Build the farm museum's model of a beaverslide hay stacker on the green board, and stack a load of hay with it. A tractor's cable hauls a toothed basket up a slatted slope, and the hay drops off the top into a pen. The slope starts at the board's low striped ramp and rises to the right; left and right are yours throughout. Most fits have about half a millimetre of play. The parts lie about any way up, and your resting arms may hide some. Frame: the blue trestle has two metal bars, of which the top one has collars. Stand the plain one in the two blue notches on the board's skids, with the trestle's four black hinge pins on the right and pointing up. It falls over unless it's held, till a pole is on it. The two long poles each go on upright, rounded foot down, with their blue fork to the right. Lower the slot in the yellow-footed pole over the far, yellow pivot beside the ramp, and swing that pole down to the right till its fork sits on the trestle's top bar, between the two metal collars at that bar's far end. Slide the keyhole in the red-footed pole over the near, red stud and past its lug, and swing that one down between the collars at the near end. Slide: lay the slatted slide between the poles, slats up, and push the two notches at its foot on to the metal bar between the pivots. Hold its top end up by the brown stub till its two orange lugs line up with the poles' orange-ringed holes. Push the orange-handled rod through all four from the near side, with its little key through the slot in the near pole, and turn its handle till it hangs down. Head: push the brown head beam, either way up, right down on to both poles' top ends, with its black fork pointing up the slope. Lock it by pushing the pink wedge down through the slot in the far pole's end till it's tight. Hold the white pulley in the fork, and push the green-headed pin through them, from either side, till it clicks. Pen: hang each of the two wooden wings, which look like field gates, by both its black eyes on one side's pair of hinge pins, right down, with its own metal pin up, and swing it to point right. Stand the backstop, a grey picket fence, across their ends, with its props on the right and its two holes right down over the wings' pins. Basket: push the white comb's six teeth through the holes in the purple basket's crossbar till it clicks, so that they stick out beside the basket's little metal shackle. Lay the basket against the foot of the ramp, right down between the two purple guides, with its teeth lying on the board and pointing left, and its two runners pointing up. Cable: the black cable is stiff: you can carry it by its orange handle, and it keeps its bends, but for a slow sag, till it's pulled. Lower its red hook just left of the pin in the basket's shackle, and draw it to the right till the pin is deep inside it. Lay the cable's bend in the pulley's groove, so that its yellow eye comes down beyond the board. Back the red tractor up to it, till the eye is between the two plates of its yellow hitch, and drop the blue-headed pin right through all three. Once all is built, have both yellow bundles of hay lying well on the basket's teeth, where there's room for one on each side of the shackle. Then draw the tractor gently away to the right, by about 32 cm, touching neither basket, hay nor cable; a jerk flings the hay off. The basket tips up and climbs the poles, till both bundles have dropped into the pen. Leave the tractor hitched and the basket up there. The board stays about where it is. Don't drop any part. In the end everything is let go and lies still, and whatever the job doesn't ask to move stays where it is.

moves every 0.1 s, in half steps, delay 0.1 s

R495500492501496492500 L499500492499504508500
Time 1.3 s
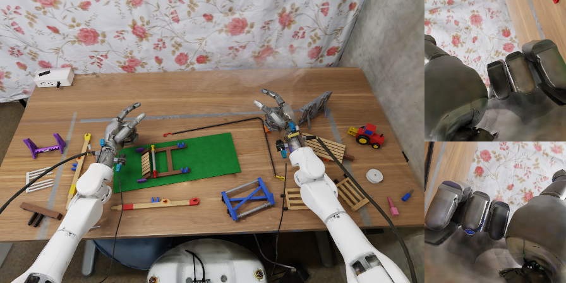C556 R539678414412485544465458416094e588662271 L442684404589489544467552579094e407661261

R489502483501492482500 L499500486501506516500
R482504469500486466500 L498500470500512532500
R475504456501482454500 L501502458499518544500
R469502448503478446500 L497498452501522552500
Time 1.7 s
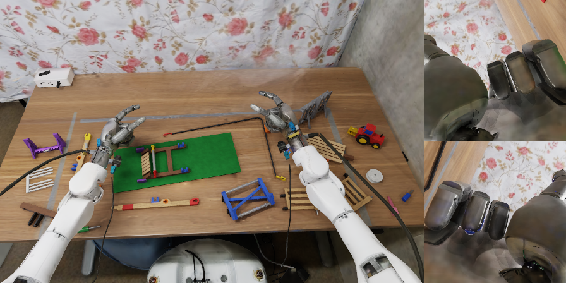C556 R536679409407505537464466413094e595658269 L440684399592509537463545581094e400657258

R466502444502476444500 L501498450501522554500
R464502442502476444500 L503498448501522554500
R464500442504474444500 L503498446501524554500
R462502441502474444500 L503498446501524554500
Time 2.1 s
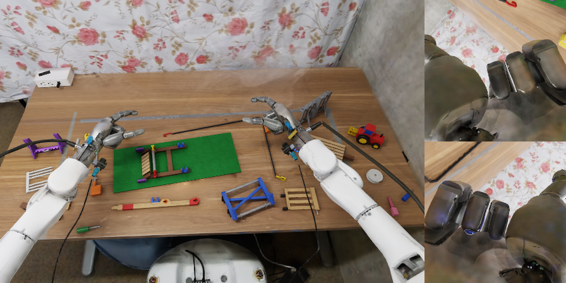C556 R530680399412542522468481407094e607648268 L439684389586545523461529587094e386645253

R462500443502474444500 L503498448501524554500
R460496443504474444500 L505496448499524554500
R460496443504474444500 L503496448501522554500
R460496443502476444500 L505494448501522554500
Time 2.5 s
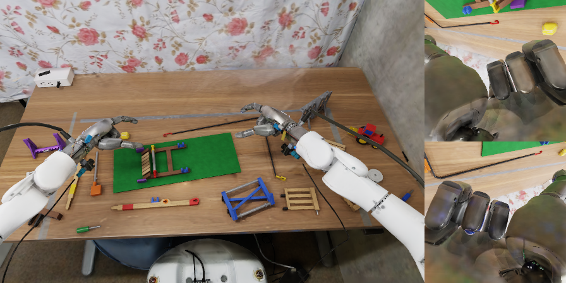C556 R524682388433574509479493402094e614637272 L438685379564576511466515593094e376631251

R457494445502476444500 L505496446501524554500
R456494443504474444500 L505496446501524554500
R456496443501474446500 L505498446499524554500e490468493
R457498447501476452500 L509498452499522548500e496488494
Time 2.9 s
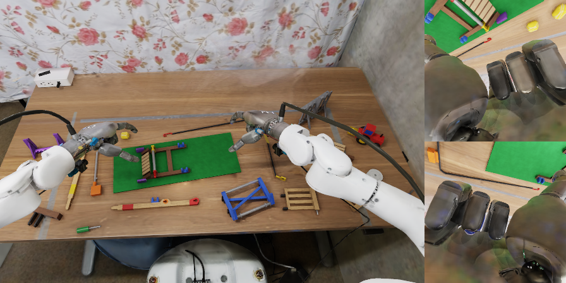C556 R519682377468595502494500400094e613632281 L437686369529596502478504598094e372619251

R455498451501478458500 L509492460501518540500
R463500458500482466500 L506494468500514532500
R468500466500486474500 L506496474500510524500e502508498
R479502477499490480500 L503500480501508518500e504522494
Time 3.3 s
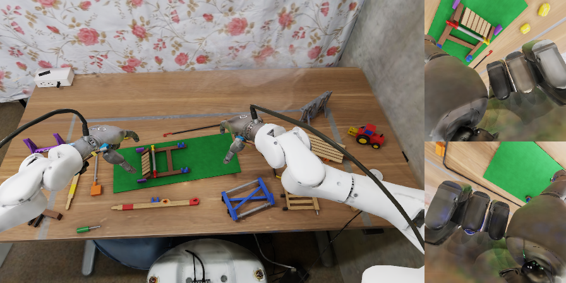C556 R513682370494600501505501400094e608630291 L437685362505600501488500599094e371618250

R481502481499492486500 L505498484499506514500
R489500489501494492500 L505496492499504508500
R492500495 L506496498
hold
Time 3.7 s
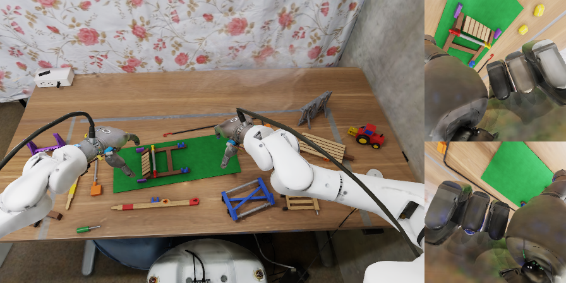C556 R511683368500600501509500400094e606629295 L438685360499600500490499600094e372619250

hold
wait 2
R518498501502496498493 L518486497502506502495
R538498502506494496493 L536472494504512506495
R554498505508494495490 L565460490507520510492
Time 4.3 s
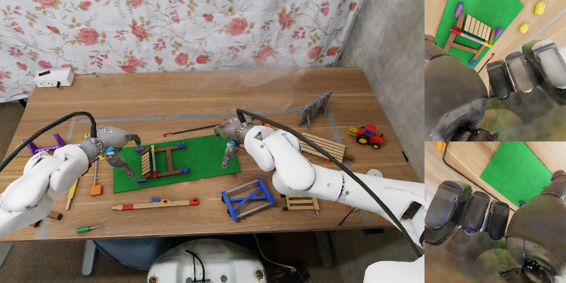C556 R513682368501600503512503401087e608628293 L441683360497600502494498600090e373622252

R552502501506494494493 L583458487509526513495e520552525
R552500503506492494490 L593466486509528513490e528560532
R552500503506492494494 L589474486507526512493
R554498505508494495491 L585480487507526512492
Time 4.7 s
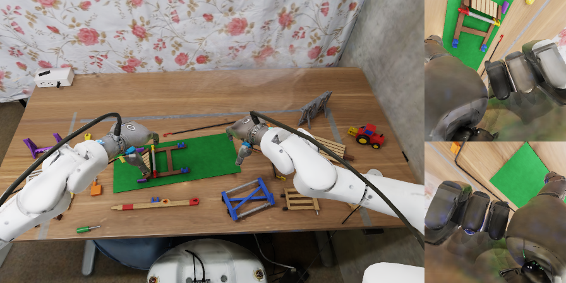C556 R523682369504600508518507402073e616621286 L457676358487599510512492599076e377630257

R554500503508494495494 L587486486507526512495
R554502501508492495493 L583492485507526512489
R554502501506492494500 L581496485507526512492
R556500504507492492494 L579500485507524512493
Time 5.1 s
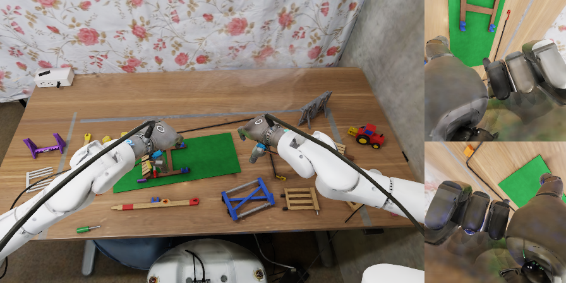C556 R532682369507599514524512404062e621614279 L473673356480596518530488595061e383637267

R556498506508492493500 L581504485507524512500
R558500506508494495493 L581510485507526512489
R558504504506494494495 L579516485505526514491
R558504504506494494491 L579522485505526516492
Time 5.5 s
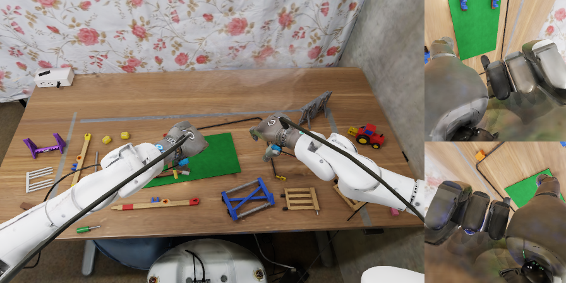C556 R541681370510598520530516406052e625608271 L489674353476593528547486587048e392642276

R558502504508492495493 L583526487507526514500
R568500504508492493490e506510436 L583534485507526514489
R576500505511490491494e506504436 L585540483507526516491
R600498506515486489500e507526418 L597554482509530519495
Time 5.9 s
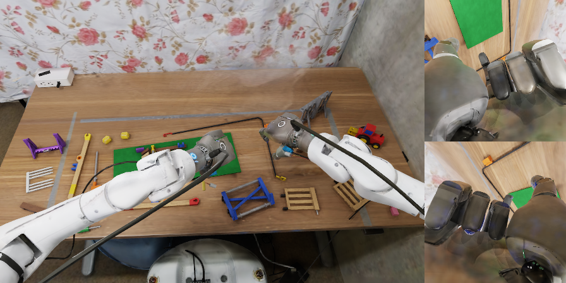C556 R549682371512596525536519409038e626611262 L506679351472588539563487576034e404646285

R622498506517484487500e506550406 L609564481511536521500
R628502504515486489500e502558412 L616580477511538523500
R618504506510492493500 L614588479511536523500
R574498507508496497500 L599592480509532523500
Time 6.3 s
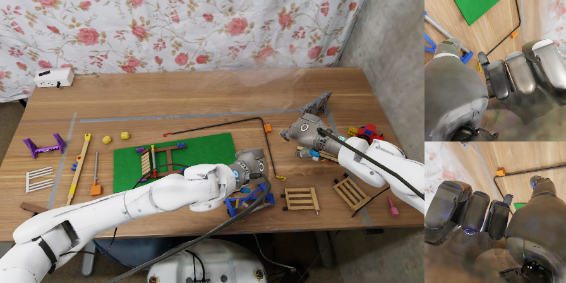C556 R568682372515592536548525416038e626618250 L529691348472580554582490556033e419649292

R544496505506496496500e495524480 L587590484507530520500
R520498501e493528488 L565580488505522516500
R508496505 L549572491503516512500
R502496504 L528554496503510508500
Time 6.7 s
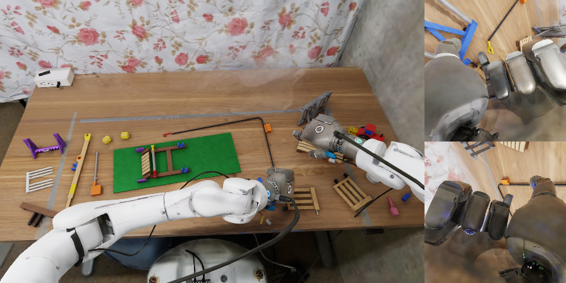C556 R574681373516591539550527418038e625621247 L544706345474574562591497542033e433649296

L518538497502508506500
L506520500
Re496514498 L502508500
Re496514498
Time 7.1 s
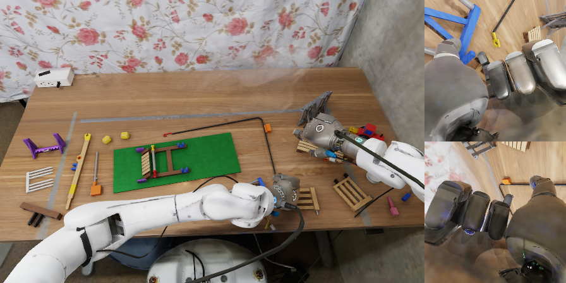C556 R574681372516591539550527418038e625622247 L547710345474573563592499538033e437649297

hold
hold
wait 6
L495508510498500500492
L491514515498500500492
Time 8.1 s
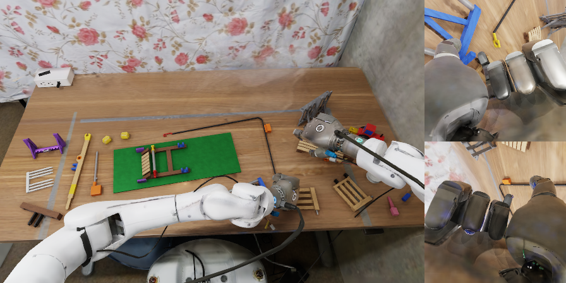C556 R574681373516591539550527418038e625623247 L547711345475573563593499538028e436649297

L487514519
L487510519
L491506515498500500500
L491506515
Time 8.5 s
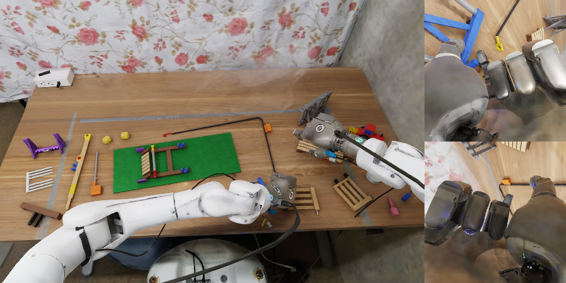C556 R574681373516591539550527418038e625623247 L545714347475574562593500538024e436649297

L491508515
L493506512
L493508510500498500494
L493508510500498500494
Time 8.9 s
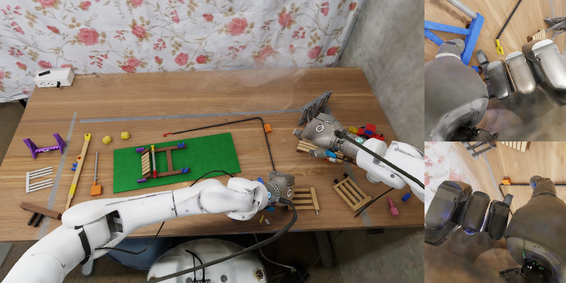C556 R574681373516591539550527418038e625623247 L545715349475574562593500538021e436649297

L493506508500498500480
L496504504500500500483
L496502502500500500493
L496502502500498500493
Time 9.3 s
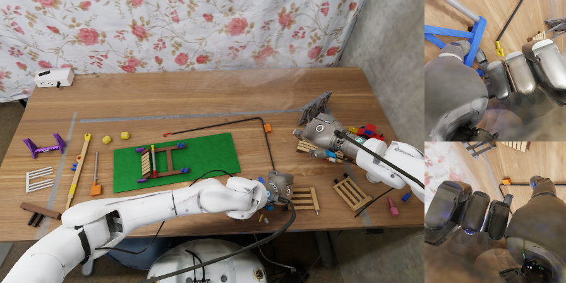C556 R574681373516591539550527418038e625623247 L545715350475574562593499538010e436649297

L496502502500498500493
L496502502
L496502502
L496502502
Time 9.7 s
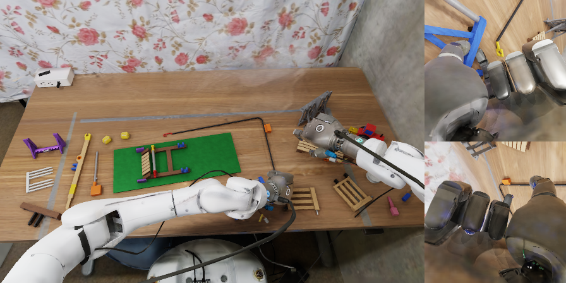C556 R574681373516591539550527418038e625623247 L544715350475574562592499538010e435648297

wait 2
L498480500
L498460500
L500436506496500498493
L497422514494498494493
Re496514498 L467432538479490483493
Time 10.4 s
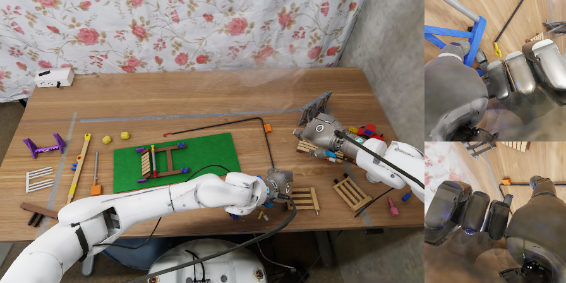C556 R574681373516591539550527418038e625624246 L542707350474577559592501540010e432646299

Re494516498 L447450551464484474493
L425460571462476469493
L425462571460474465493
L424472567462472464493
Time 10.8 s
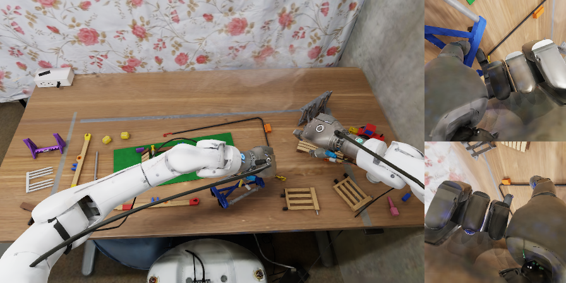C556 R574681373516591539550527418038e624625246 L529701358486594530586496552010e422643300

L423476569464470464493
R478504497506494496500 L424482563466468464493
R458512493510488493500 L424484563468466462493
R411524482519476489500 L424490559471464460493
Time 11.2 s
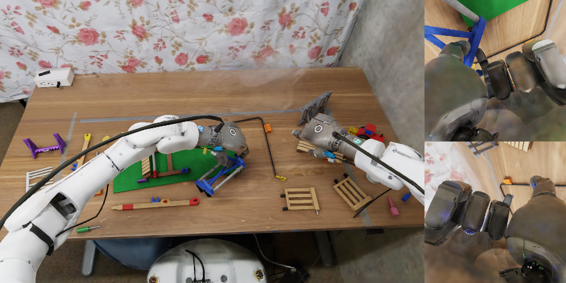C556 R571682373517588544554529421038e624627246 L514698370508600505571491570010e412642296

R383534476527468484500 L426494559473462460493
R356540467529462482500 L424498557474460462493
R352542466529462482500 L426498557478460461493
R348542466529460482500e478544527 L426500557480456461493
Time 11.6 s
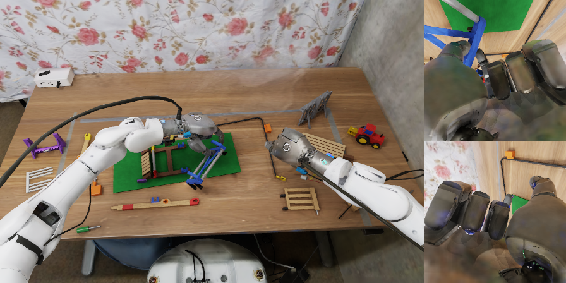C556 R547688369517573566575534443038e621632247 L500697380535593492546490588010e407644290

R350542468531460480500 L424504553482454463493
R348540468531460482500 L427508551486452465493
R348538468529460482500 L426508553488452465493
R350538470529460482500 L435508548490454467493
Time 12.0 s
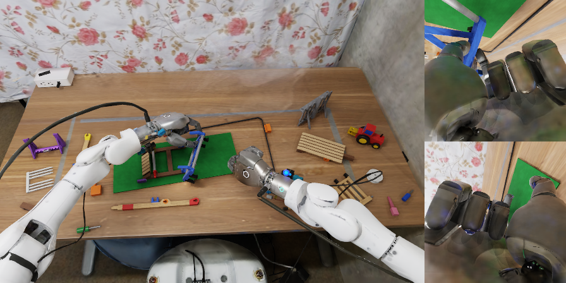C556 R520695364506552585592530475038e615642253 L485699390559581498513492599010e405649282

R353540473529462480500 L437510546494456472493
R363540475527464482500 L454508535495464478493
R373536476525466484500 L464506530497470482493
R399528481521474487500 L479498523499478486493
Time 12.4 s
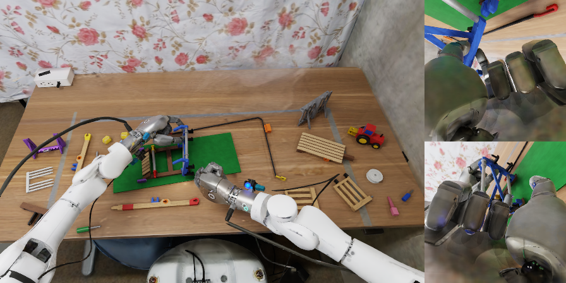C556 R494702360490532594598517505038e605653259 L474702397569571512486497599010e405654275

R415524485517478489500 L489496515501486488493
R443516490510484493500 L497492510502492494493
R460512493506490494500 L500492506
R480506499504496498500 L504488504
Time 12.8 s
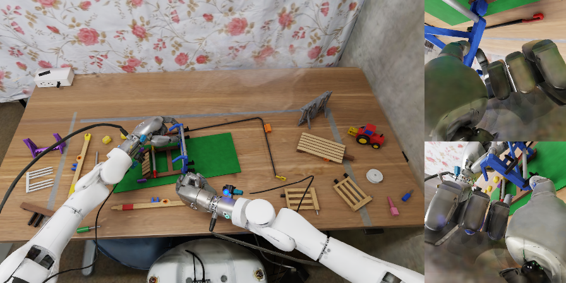C556 R481705358480524595598510518038e599657264 L472703398571569516479498598010e406656273

R490504497 L502488506
L500490506
L502490506
L502492504
